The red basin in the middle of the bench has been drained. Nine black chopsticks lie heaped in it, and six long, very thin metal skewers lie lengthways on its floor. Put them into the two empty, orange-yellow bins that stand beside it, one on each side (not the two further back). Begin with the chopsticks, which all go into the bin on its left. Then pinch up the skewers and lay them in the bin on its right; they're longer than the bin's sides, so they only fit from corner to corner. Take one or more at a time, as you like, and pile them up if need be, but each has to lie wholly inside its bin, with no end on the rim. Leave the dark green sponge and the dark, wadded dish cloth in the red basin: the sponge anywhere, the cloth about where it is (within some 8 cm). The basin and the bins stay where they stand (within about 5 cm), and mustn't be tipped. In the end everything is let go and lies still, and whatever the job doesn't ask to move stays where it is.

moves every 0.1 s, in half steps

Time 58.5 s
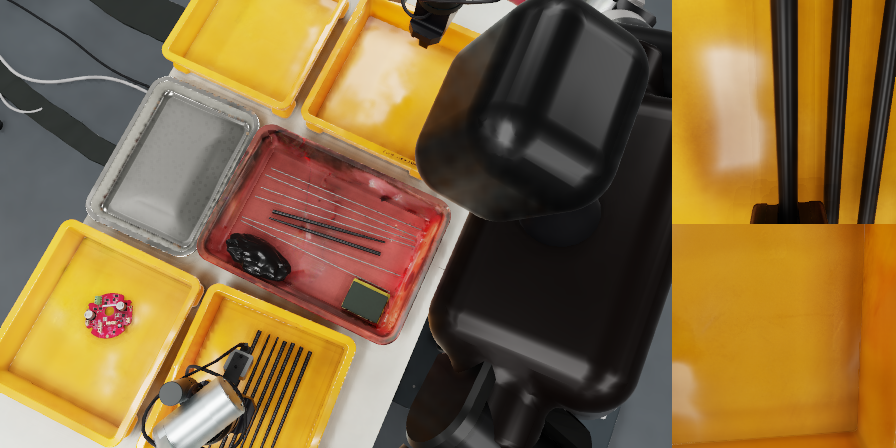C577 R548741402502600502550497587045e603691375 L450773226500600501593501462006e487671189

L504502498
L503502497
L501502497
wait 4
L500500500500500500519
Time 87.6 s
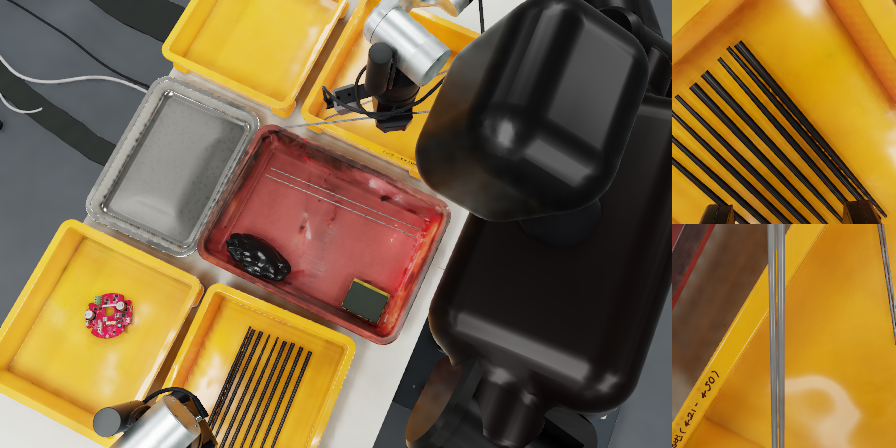C577 R527741362500600499485501599004e575656397 L442742220500600500448500586044e491664181

R559502632502470499500e591432515
R560526624502474499500
R557546619502476499500
R547584586501484497500
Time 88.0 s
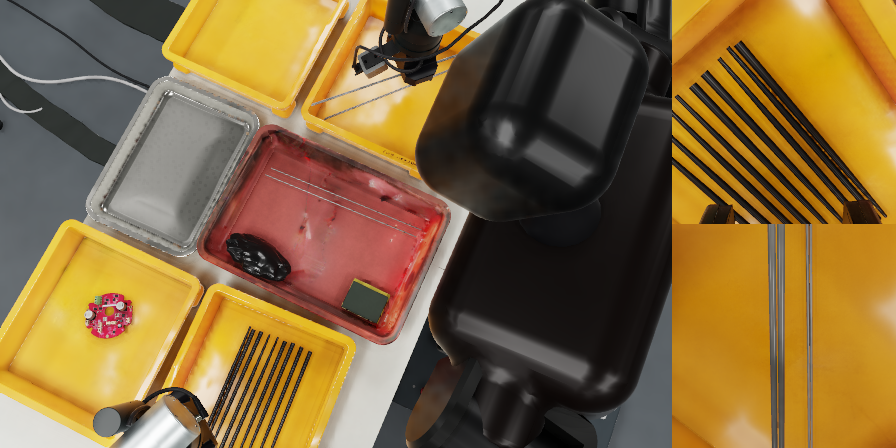C577 R537748387499600500464500593004e587648399 L442742220500600500448500586044e491664181

R532612560501492497500
R518616520
R510604507
R503574497
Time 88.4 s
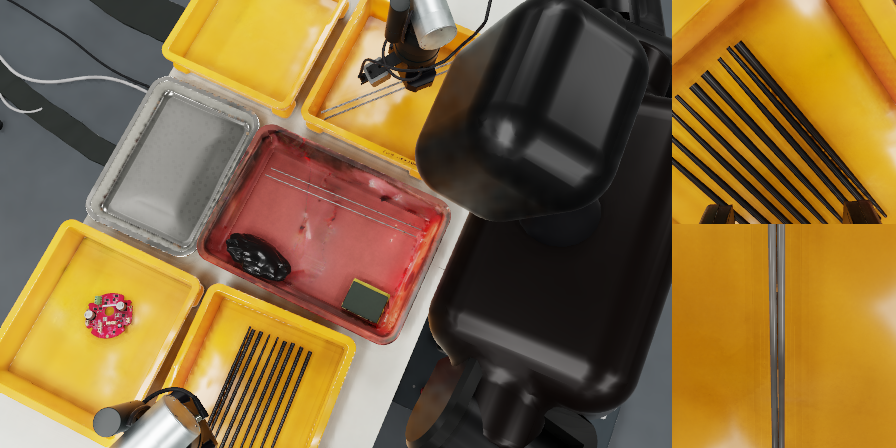C577 R540768392500600500461500592004e586660397 L442742220500600500448500586044e491664181

R505550497
R503524501e503526492
R503510501e506514495
hold
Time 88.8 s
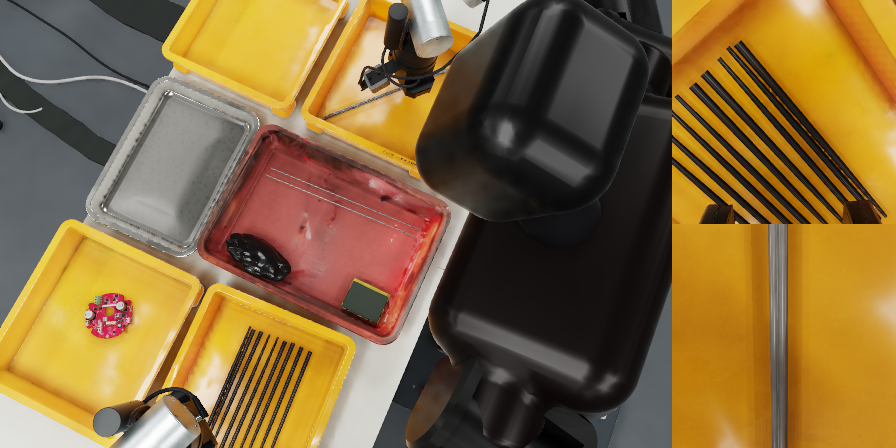C577 R540774392500600499462500592004e586666395 L442742220500600500448500586044e491664181

hold
hold
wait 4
R502498499500500500520
R500498500500500500520
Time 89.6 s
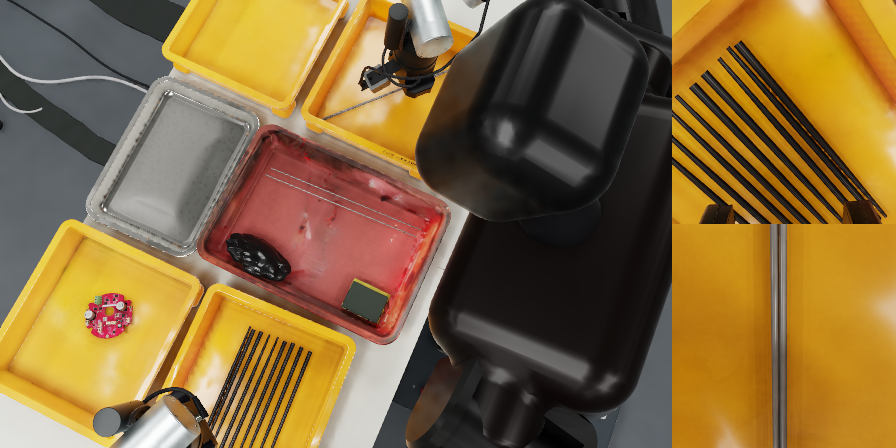C577 R540774392500600500462500592017e586665395 L442742220500600500448500586044e491664181

R500478500500500500512
R500460500
R493426494501502502500
R488400488501506502500
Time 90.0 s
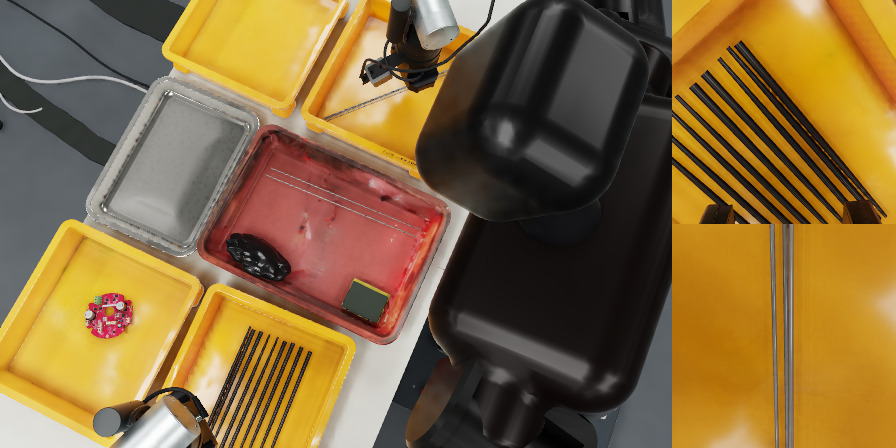C577 R540763391500600500463500593023e587659397 L442742220500600500448500586044e491664181

R467396467501516502509
R453406442500524500509
R432438415499530503511
R422466402501534502507
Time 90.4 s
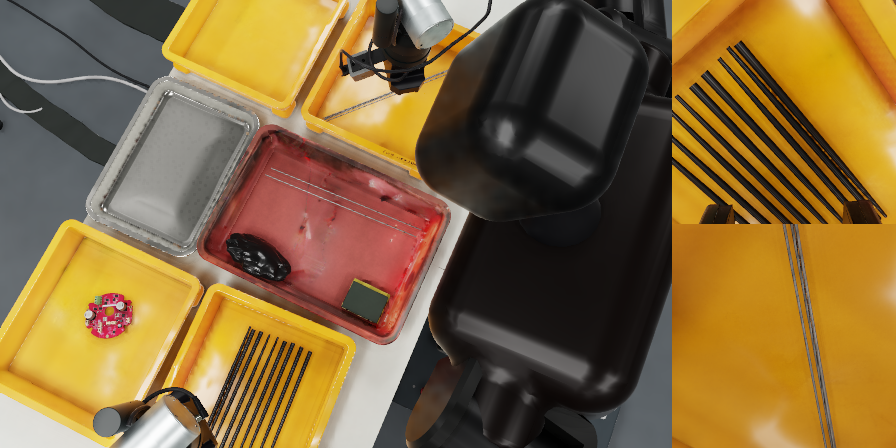C577 R530748378501600501484499599036e583656398 L442742220500600500448500586044e491664181

R418486388499536503510e431586475
R415494387499538503507e423592463
R417498386496538502500
R414498390497538503500
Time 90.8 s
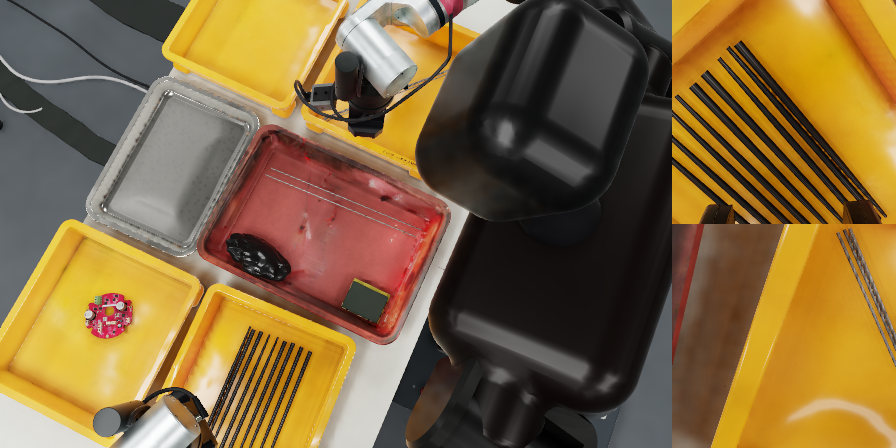C577 R514747356501600501515499599044e566672390 L442742220500600500448500586044e491664181

R417502391499536503500
R420506389500532500500
R427534399500524500500
R434560409498518501500
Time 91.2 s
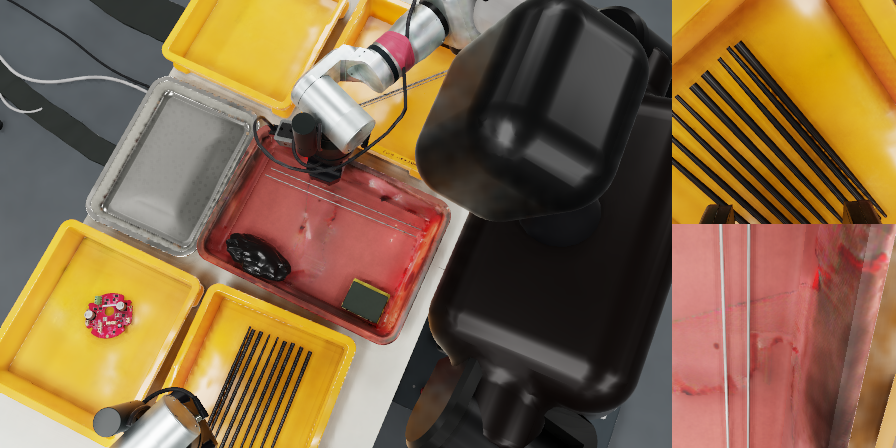C577 R498752335500600501537499593044e549683375 L442742220500600500448500586044e491664181

R460582437498510501500
R475592461
R493576485
R501550493
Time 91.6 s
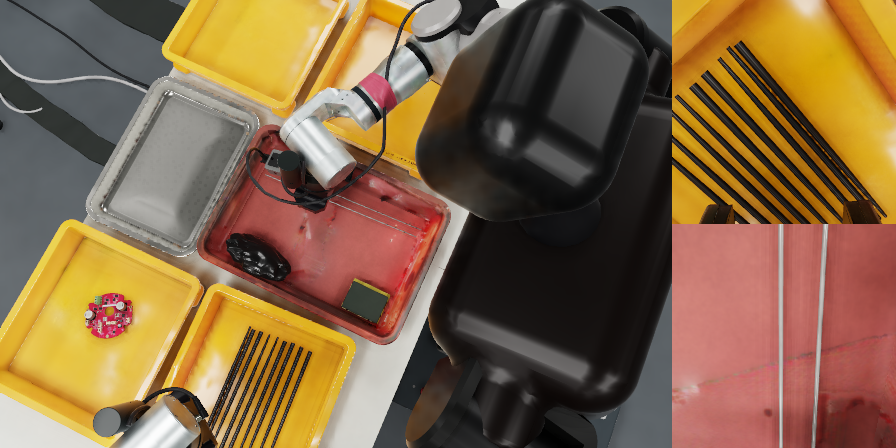C577 R493768329500600500539500592044e545689364 L442742220500600500448500586044e491664181

R502524499
R501508497e505510491
hold
hold
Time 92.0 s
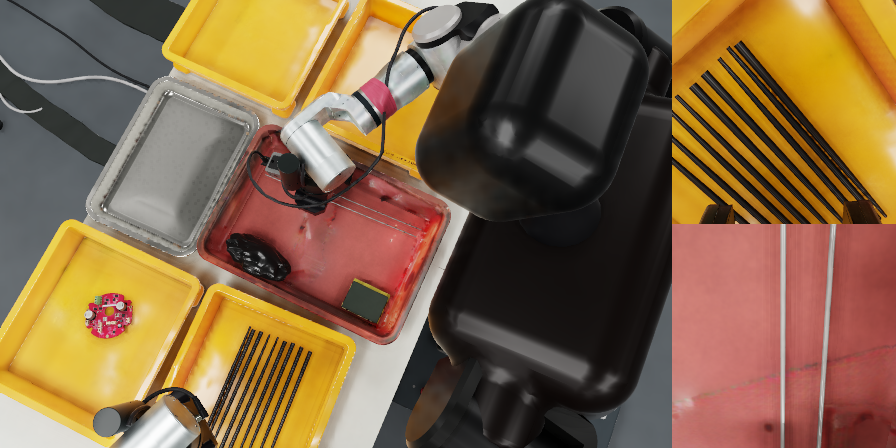C577 R493770328500600500539500592044e545691362 L442742220500600500448500586044e491664181

hold
hold
R503506501
R503512501
R500516500
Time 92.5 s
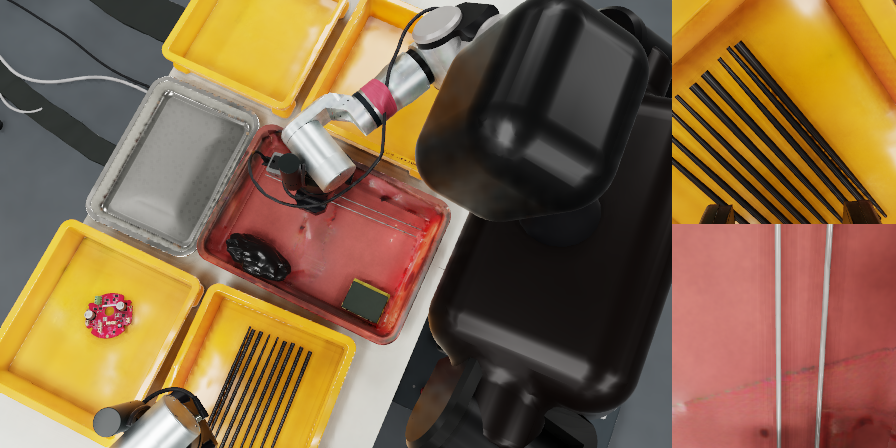C577 R493771329500600500539500592044e545691362 L442742220500600500448500586044e491664181

R499516498
R500516500
R502516499
R502516499
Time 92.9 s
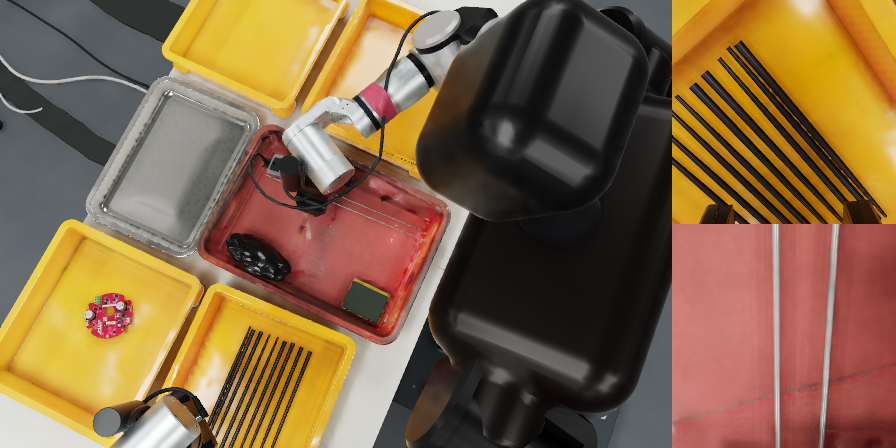C577 R493774329500600500539500592044e545692361 L442742220500600500448500586044e491664181

R501516497
R499514498
R499512498
R500506500
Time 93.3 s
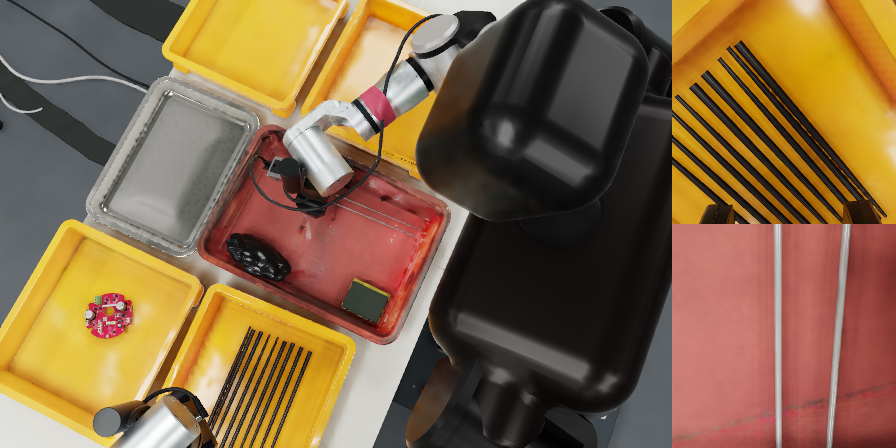C577 R493776329500600500539500592044e545693360 L442742220500600500448500586044e491664181

hold
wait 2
R502502499500500500495
R502502499500500500495
R502502499500500500490
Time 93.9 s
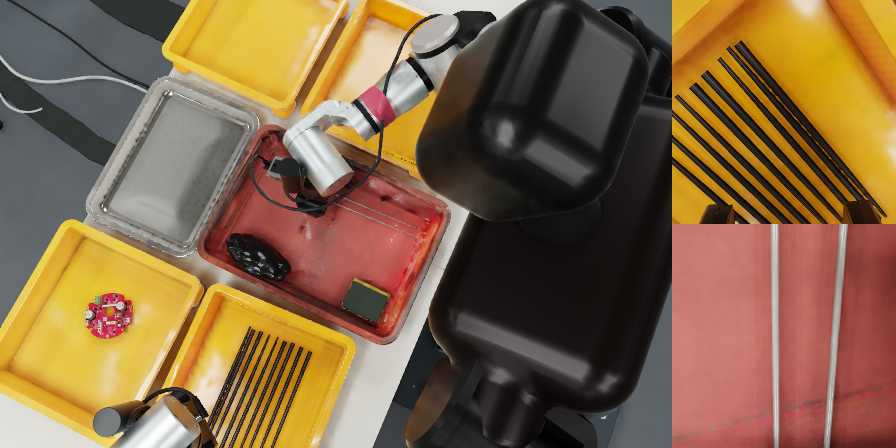C577 R493776329500600501539500592039e545693360 L442742220500600500448500586044e491664181

R501502497500500500490
R500502496500500500490
R501502497500500500490
R501500497500500500490
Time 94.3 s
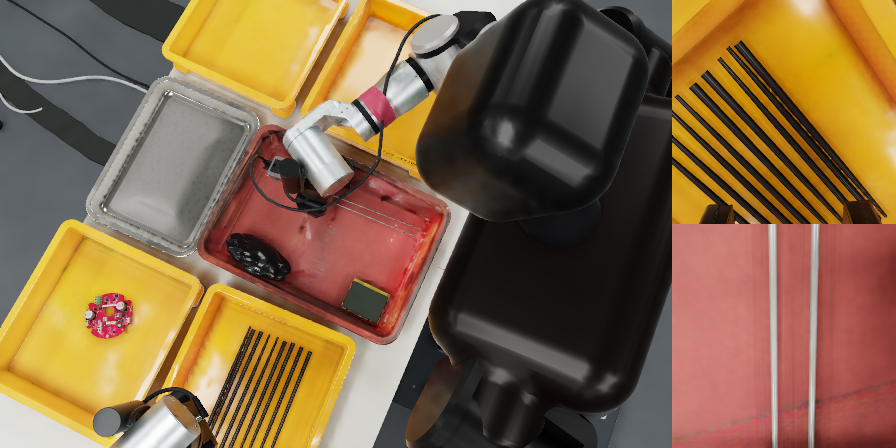C577 R493776329500600501539499592025e545693359 L442742220500600500448500586044e491664181

R501500497498500501490
R501502497498500501490
R501502497499500498490
R501502497499500498492
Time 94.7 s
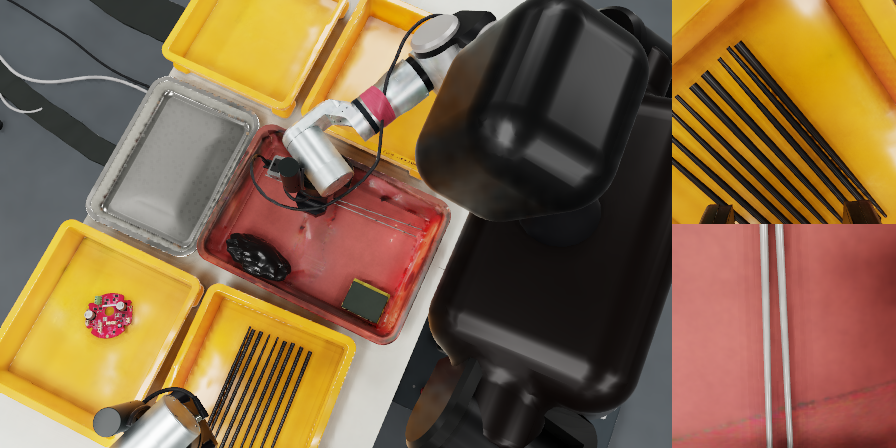C577 R493776329500600501539499592012e545693360 L442742220500600500448500586044e491664181

R499500494498500501494
R502500495498500501495
R503500497500500500495
hold
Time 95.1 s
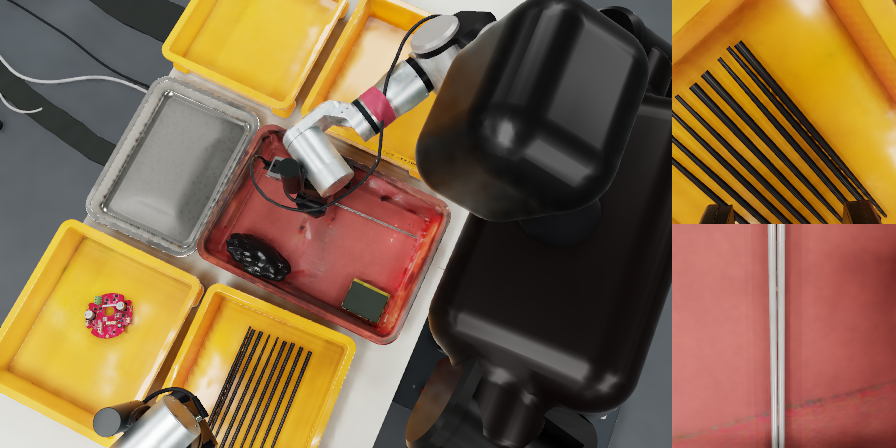C577 R493776329500600500540500592004e545693360 L442742220500600500448500586044e491664181

hold
R500484500
R500468500500500500505
R496438502
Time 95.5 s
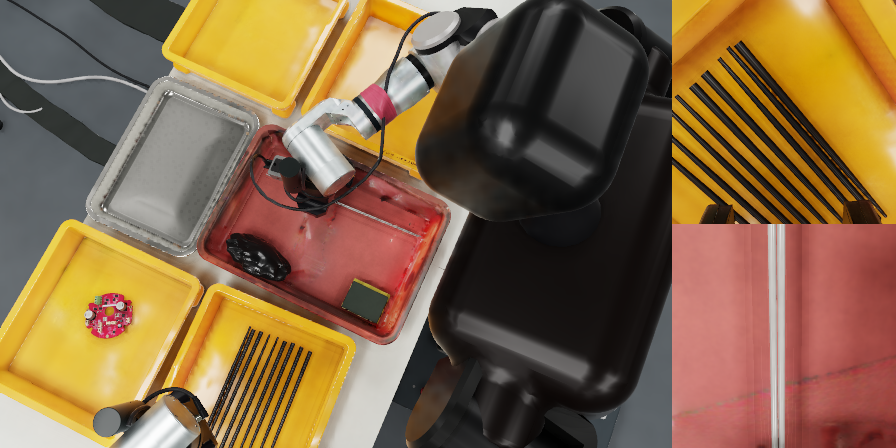C577 R494772328501600501540499592004e545692361 L442742220500600500448500586044e491664181

R496418502
R492404502
R494400501
R494422501
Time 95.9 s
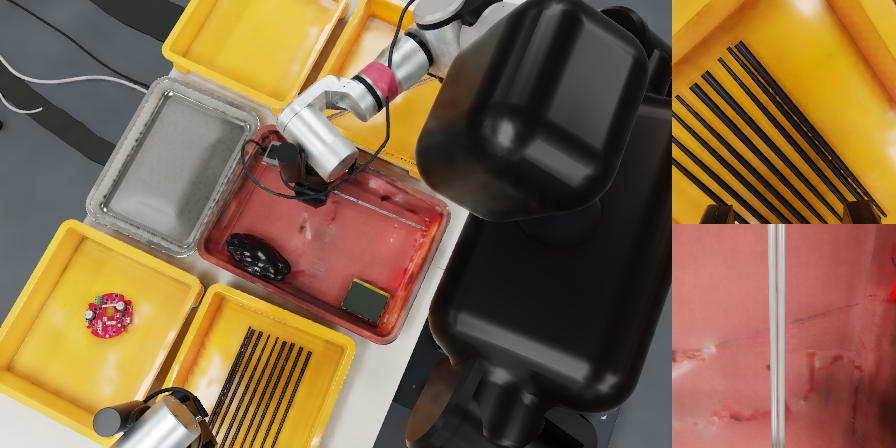C577 R494754328501600501540499592005e544687367 L442742220500600500448500586044e491664181

R494448501
R496474502
R496490502
hold
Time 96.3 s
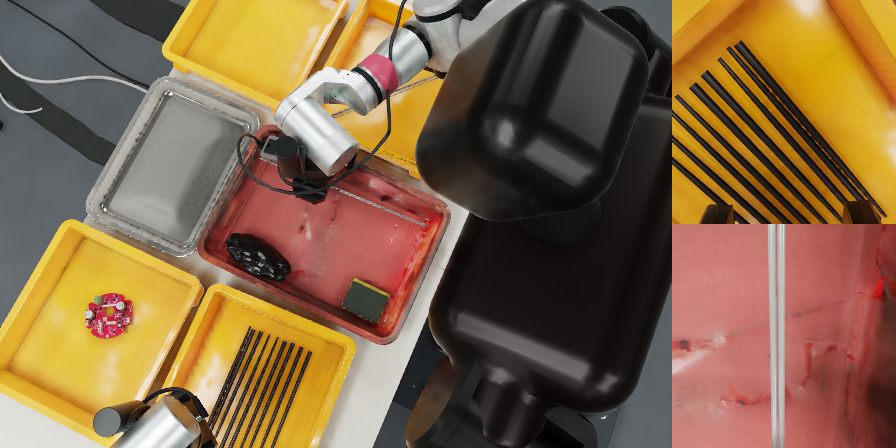C577 R493749328500600501540499592005e544685369 L442742220500600500448500586044e491664181

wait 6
R503484505
R506468513
R522464547500498500500
R537468575e543460570
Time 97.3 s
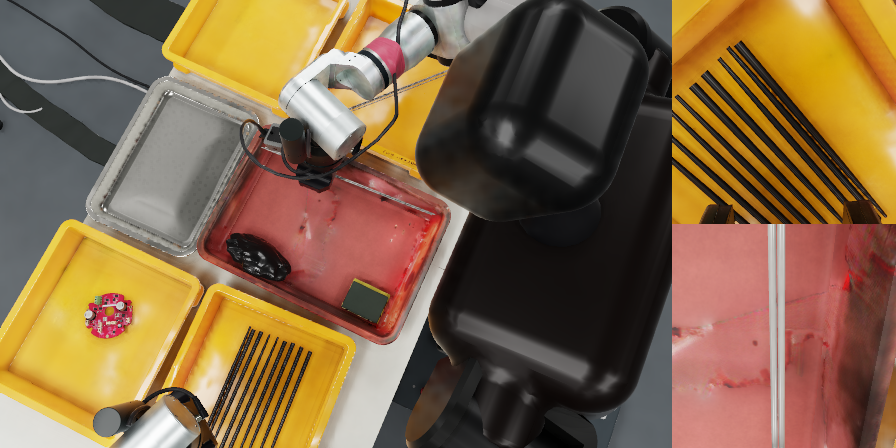C577 R497743334500600500539500592005e547681374 L442742220500600500448500586044e491664181

R554484603500478500500e565450584
R558492612501458502500
R564500616502448499500
R564500614502440499500
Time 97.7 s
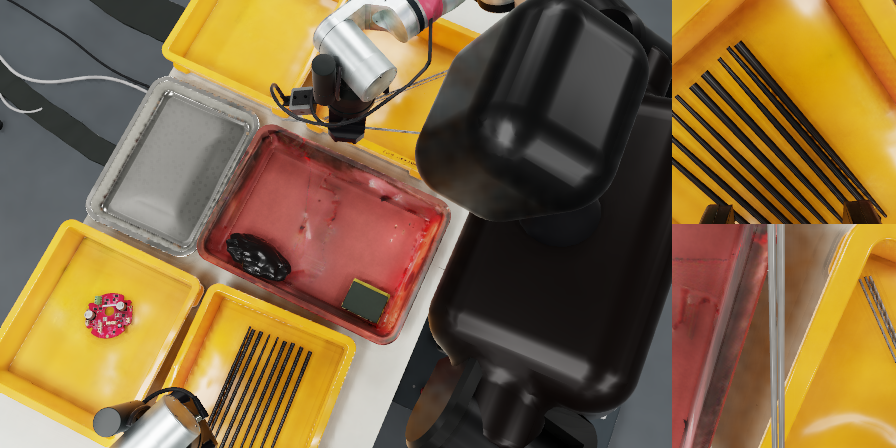C577 R508741357500600500505500600004e563671390 L442742220500600500448500586044e491664181

R564506614502440499500
R562512615500442500500
R558536601500454500500
R551558591502468499500e553496506
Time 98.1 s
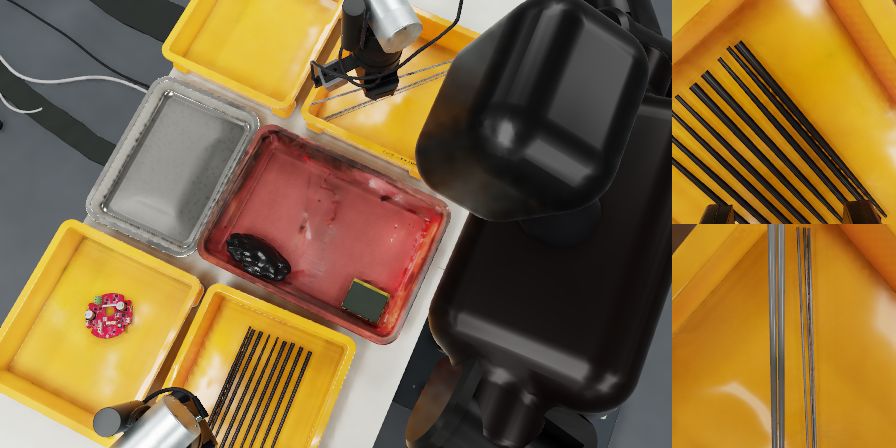C577 R520746378499600499465500594004e577662396 L442742220500600500448500586044e491664181

R539588561501484497500e529534491
R526608541
R515606513
R508592503
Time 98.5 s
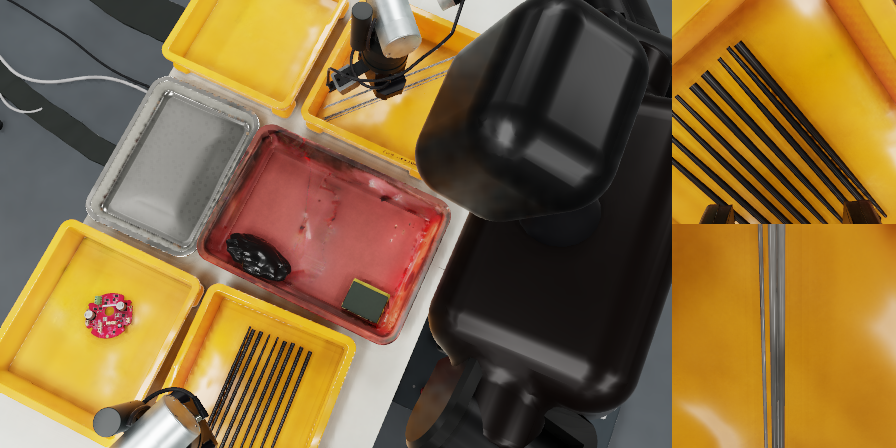C577 R524766386500600500461500592004e579670393 L442742220500600500448500586044e491664181

R503566497
R503546497
R502522499
R502508499
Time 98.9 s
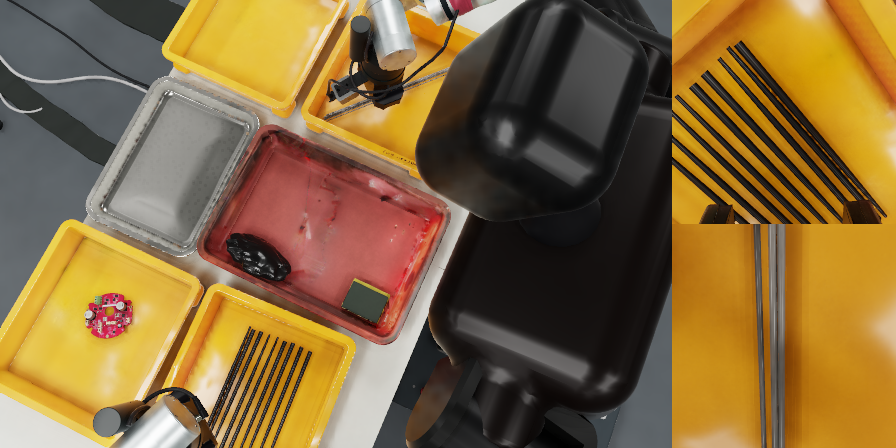C577 R524773385500600500462500592004e578676391 L442742220500600500448500586044e491664181

hold
hold
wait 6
R500500500500500500514
R500498500500500500512
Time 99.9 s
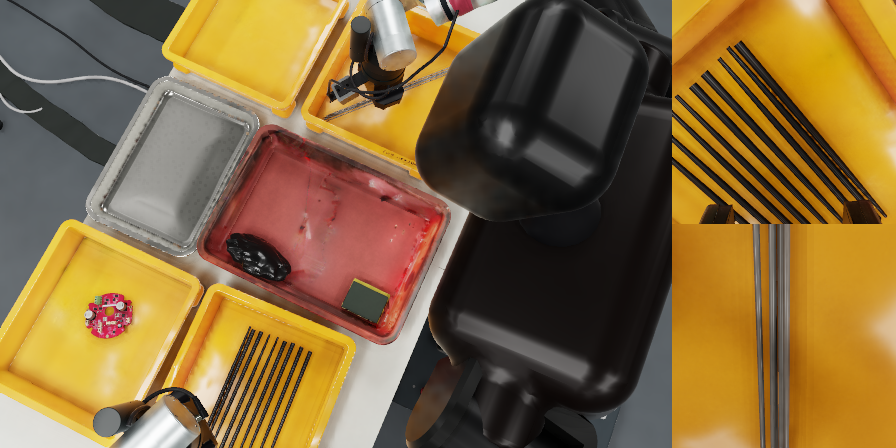C577 R524774385500600500461500592012e578675391 L442742220500600500448500586044e491664181

R500484500500500500507
R500470500
R499440503500500500506
R498418501500500500506
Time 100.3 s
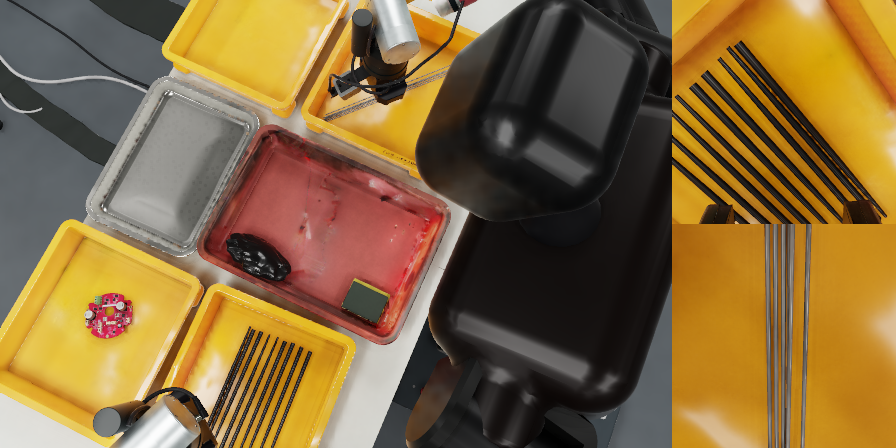C577 R525765385501600500461501592019e580670393 L442742220500600500448500586044e491664181

R495398509501504502514
R499386512501506502512
R510404535503518501515
R518428553503530501510
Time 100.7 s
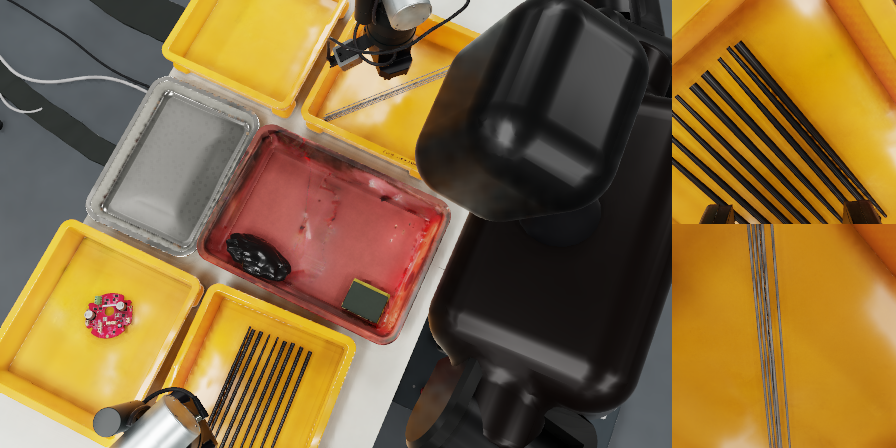C577 R526746390500600500471500596038e584658398 L442742220500600500448500586044e491664181

R534458573500536500508
R536478583500536500500e537470503
R534492568502526499500e526486499
R521498541500514500500
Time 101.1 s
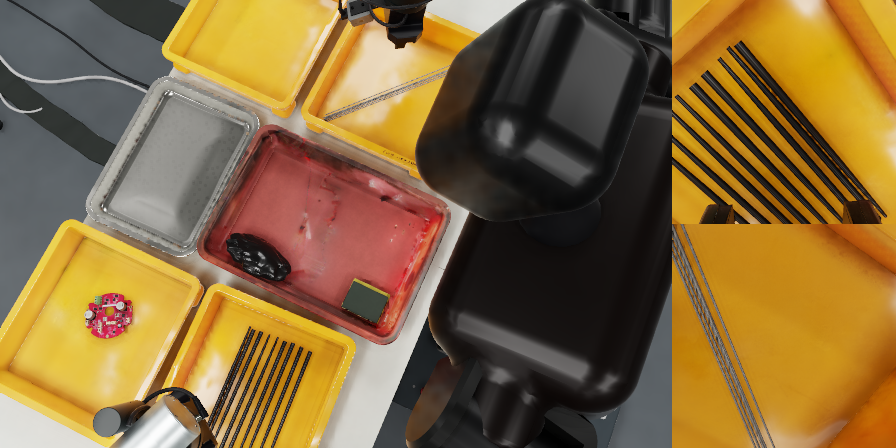C577 R532742403500600500491500600044e590651398 L442742220500600500448500586044e491664181

R509500520500506500500
R502498508
hold
hold
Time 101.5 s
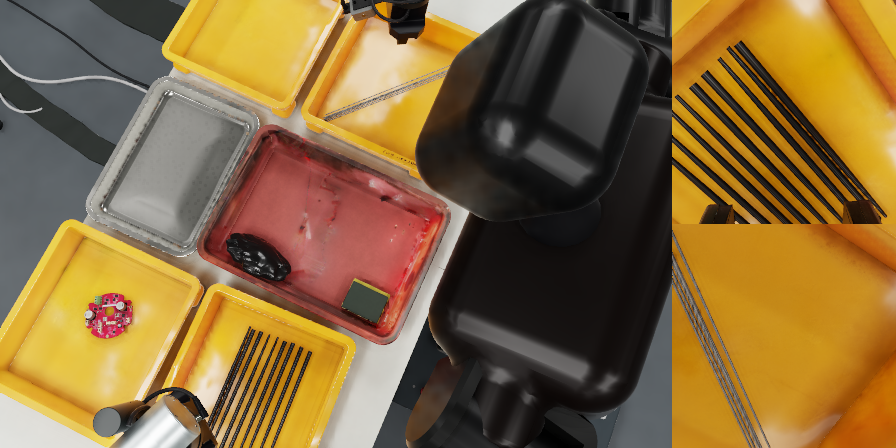C577 R533742405500600500493500600044e590651398 L442742220500600500448500586044e491664181

hold
hold
hold
hold
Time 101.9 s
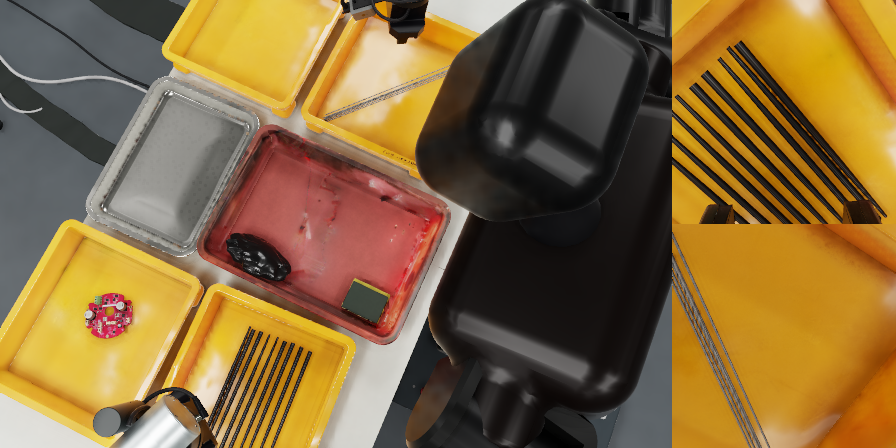C577 R533742405500600500493500600044e590651398 L442742220500600500448500586044e491664181

hold
hold
hold
hold
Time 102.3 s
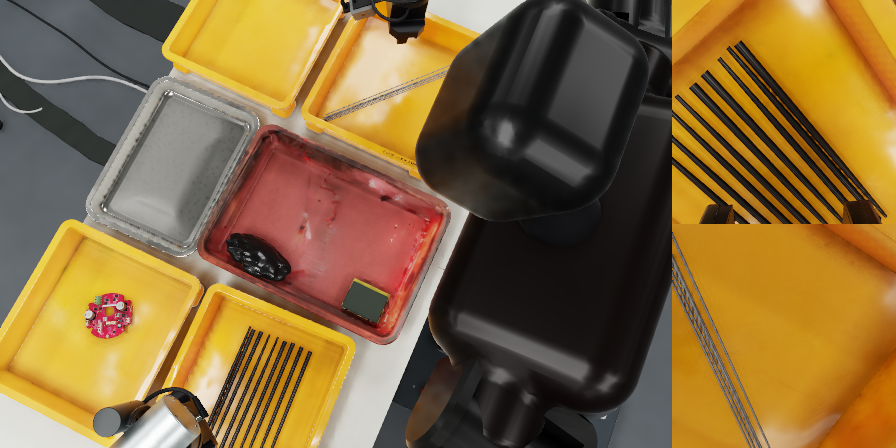C577 R533742405500600500493500600044e590651398 L442742220500600500448500586044e491664181

hold
hold
hold
hold
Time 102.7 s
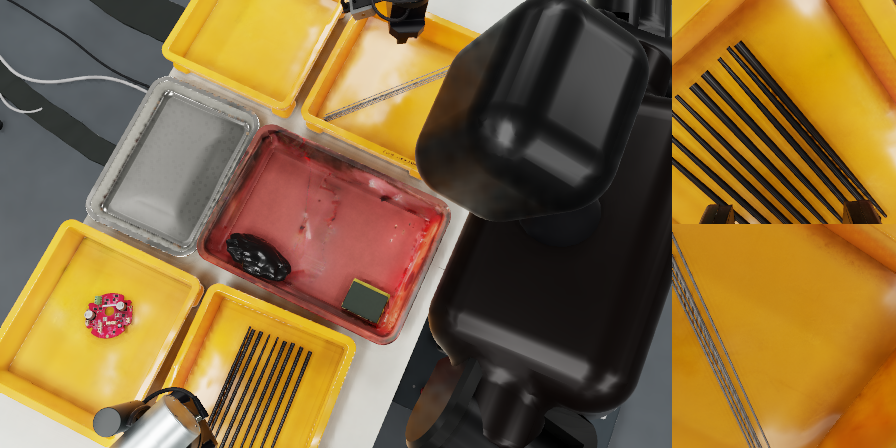C577 R533742405500600500493500600044e590651398 L442742220500600500448500586044e491664181

done
